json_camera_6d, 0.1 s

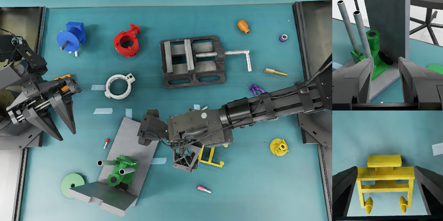R 81 97 630, 27 28 92, 27 -94 20, 63. L -227 51 505, 47 88 7, -88 47 -1, 28. Camera 673, -2 -23 -97
{"right": {"position": [0.081, 0.097, 0.630], "rotation": [-0.925, -0.198, 0.326, 0.273, -0.940, 0.204], "gripper": 0.063}, "left": {"position": [-0.227, 0.051, 0.505], "rotation": [0.041, 0.056, -0.998, -0.880, 0.474, -0.009], "gripper": 0.028}}

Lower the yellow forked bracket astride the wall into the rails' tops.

{"right": {"position": [0.083, 0.101, 0.638], "rotation": [-0.927, -0.188, 0.323, 0.264, -0.942, 0.209], "gripper": 0.064}, "left": {"position": [-0.226, 0.050, 0.505], "rotation": [0.041, 0.056, -0.998, -0.880, 0.475, -0.009], "gripper": 0.028}}
